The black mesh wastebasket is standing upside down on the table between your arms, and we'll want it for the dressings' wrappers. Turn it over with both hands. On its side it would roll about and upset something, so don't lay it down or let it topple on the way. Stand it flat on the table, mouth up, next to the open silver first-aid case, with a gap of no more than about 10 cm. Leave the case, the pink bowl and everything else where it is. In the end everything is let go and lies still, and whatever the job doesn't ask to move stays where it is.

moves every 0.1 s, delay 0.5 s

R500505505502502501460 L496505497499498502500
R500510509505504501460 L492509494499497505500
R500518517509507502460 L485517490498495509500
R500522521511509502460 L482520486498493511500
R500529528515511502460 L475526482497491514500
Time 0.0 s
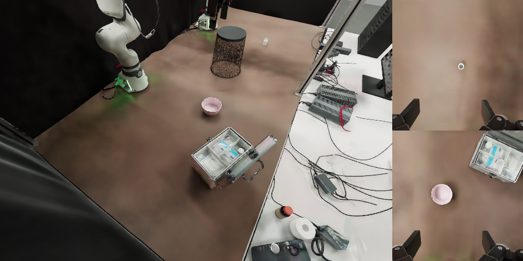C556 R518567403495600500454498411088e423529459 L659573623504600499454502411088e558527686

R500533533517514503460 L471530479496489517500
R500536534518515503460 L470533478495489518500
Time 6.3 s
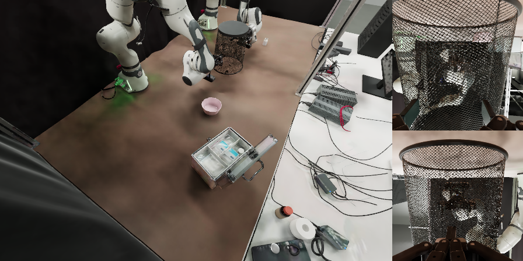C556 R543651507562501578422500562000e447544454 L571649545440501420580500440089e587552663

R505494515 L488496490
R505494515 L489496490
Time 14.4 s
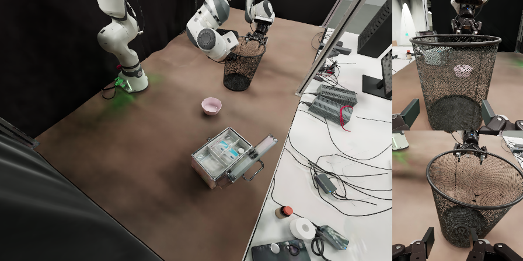C556 R543630458539564566589492456054e424529463 L594645523450517415414500551088e581553656

R497483520491500503500 L502495504
R496496506496500503500 L501498503
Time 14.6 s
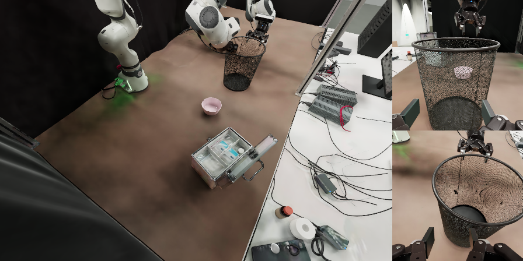C556 R542622463537570561590490458054e418527466 L595642525450518415414500550088e581551657

R499500505496500503500 L501500502
R500499508494499502500 L501500502
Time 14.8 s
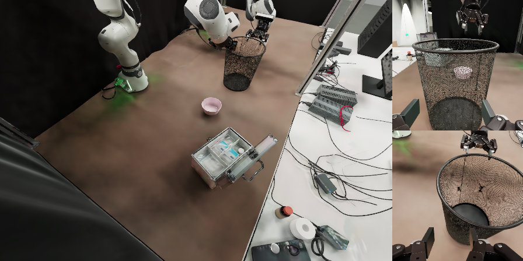C556 R541621466534574558591490459054e415526468 L595642525450517415414500551088e580550658

R500497511493499502500 L501499502
R500498508495500502500 L501499502
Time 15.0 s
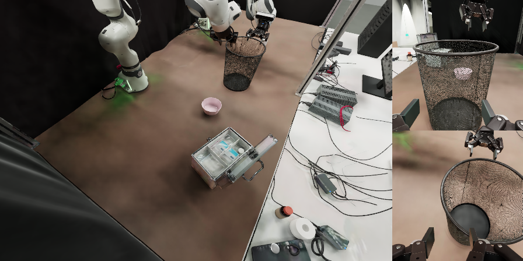C556 R541616471532579552591489460054e412525471 L595640526450517415414500551088e580550658

R499500504496500502500 L501500502
R500499504496500502500 L501500502
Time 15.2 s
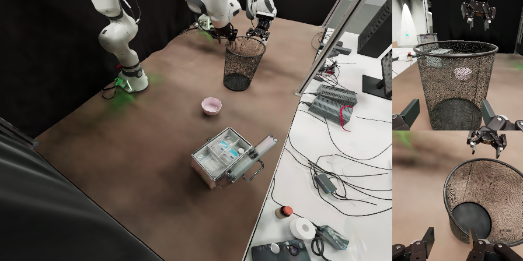C556 R540615473530581550591490461054e410525472 L595640526450517415414500551088e580549659

R500499506496500502500 L501500503
R500498505496500501500 L501500503
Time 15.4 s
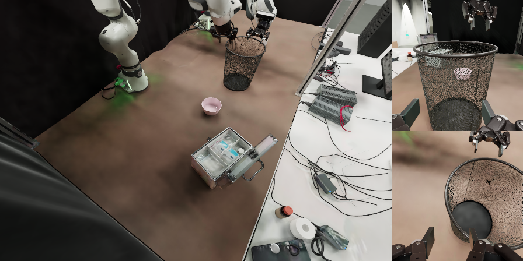C556 R540615475529584547592489462054e410525472 L595640526450517415414500551088e580549659

R500499502
hold
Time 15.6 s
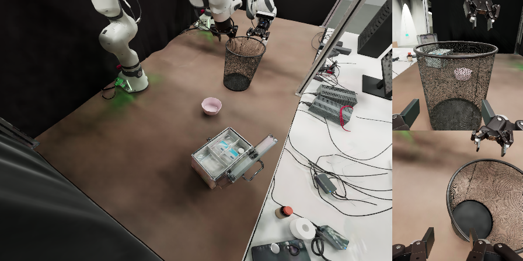C556 R540614477528585544592489463054e409525473 L595639526450517415414500551088e580549659

R499501498
R499501498
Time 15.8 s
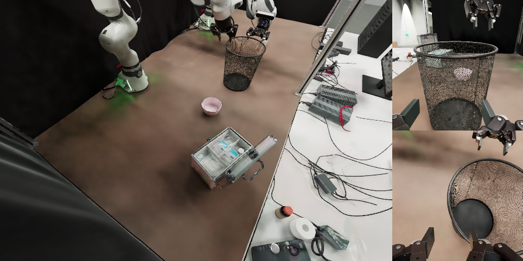C556 R540614478527587542592490463054e409525474 L595639526450518415414500551088e580549659

hold
hold
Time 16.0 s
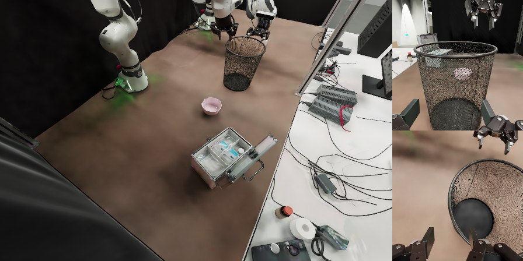C556 R540614479526588540592489464054e409525474 L596639527450518415414500551088e580548659

hold
hold
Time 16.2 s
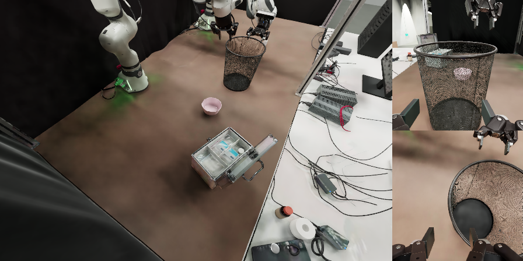C556 R540614480526588540592489463054e409525474 L596639527450518415414500551088e580548659

R502503507496499502500
R505505514493499504500
R510511526488499506500
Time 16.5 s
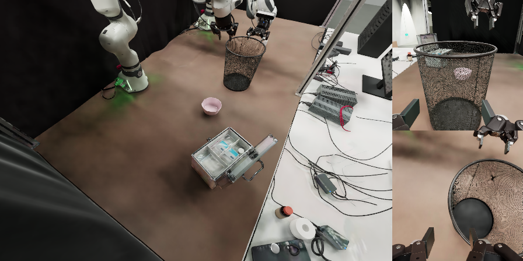C556 R540614479526588540592489463054e409525474 L596639527450518415414500551088e580548659

R512517528485498506500
R508513518489499504500
R508517513489499504500
R506523509486498506500
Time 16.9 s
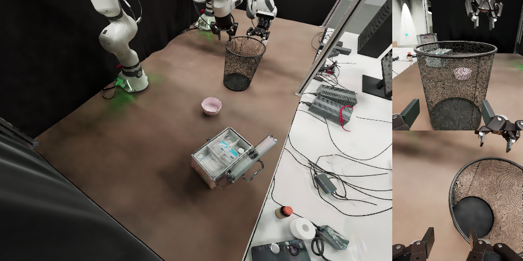C556 R540614481524590537593489465054e410525474 L596639527450518415414500551088e580548659

R507522514489499505500
R507519509492500504500
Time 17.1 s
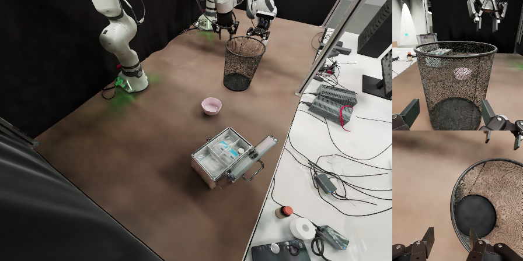C556 R542617486520594529594490467054e413525475 L596639527450518415414500551088e580548659

R503517496491499504500
R503520502490499505500
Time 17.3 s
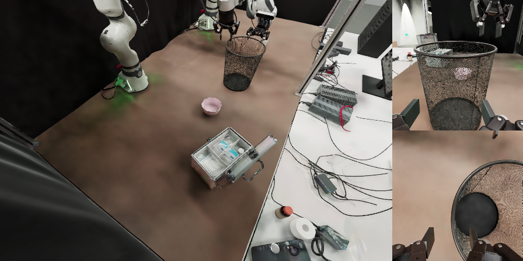C556 R543620490517596521594490468054e417526475 L596639527450518415414500551088e580548659

R504517505493499503500
R502505498496500501460
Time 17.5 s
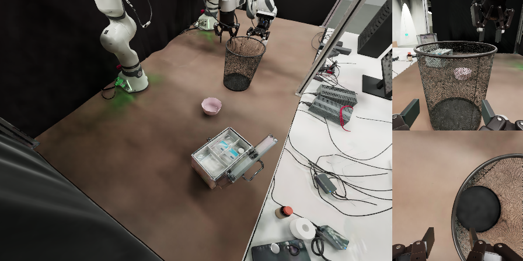C556 R544626493513599512595491471054e420527475 L596639527450518415414500551088e580548659

R500500498499500501460
R500500501500500501460
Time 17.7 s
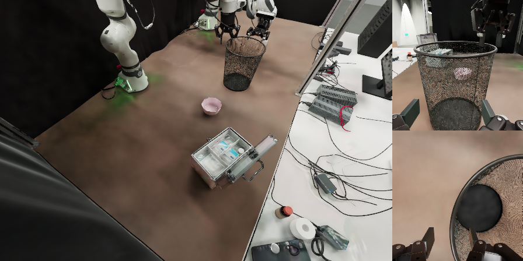C556 R545629493510599506596492472054e424528475 L596639527450518415414500551088e580548659

R500500501500500501460
R500501501501500500468
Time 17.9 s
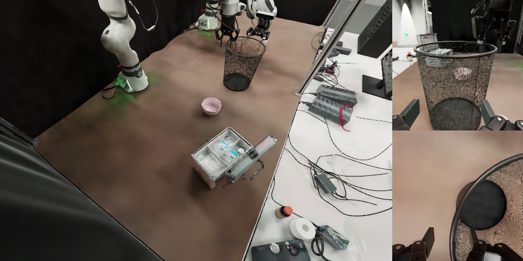C556 R545633494507600500596493473054e428530476 L596639527450518415414500551088e580548659

R500501501500500500479
R500500501500500500488
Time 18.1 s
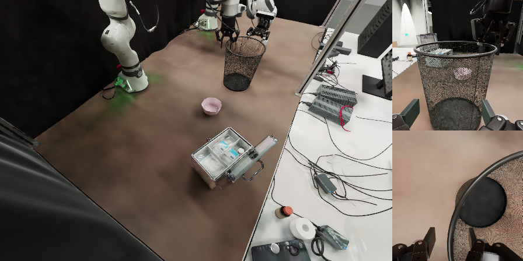C556 R546634494507600497596493473046e429530476 L596639527450518415414500551088e580548659

R500500501500500500491
R500500501500500500491
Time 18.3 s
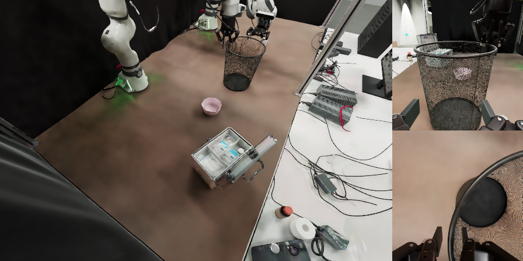C556 R545634494507600497596493473026e429530476 L596639527450518415414500551088e580548659

R500500500500500500491
hold
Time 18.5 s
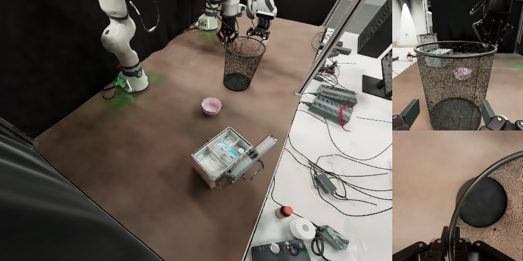C556 R546634494507600497596493473010e429530476 L596639527450518415414500551088e580548659

hold
hold
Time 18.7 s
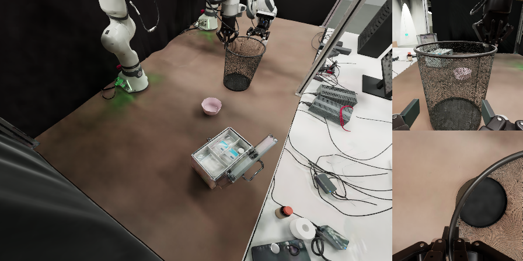C556 R546634494507600497596493473009e429530476 L596639527450518415414500551088e580548659

hold
R500496500
R501492500500500498491
R501482500499500496491
R500475499499500495491
R500474499499500496491
R501477499499500497491
R501488499
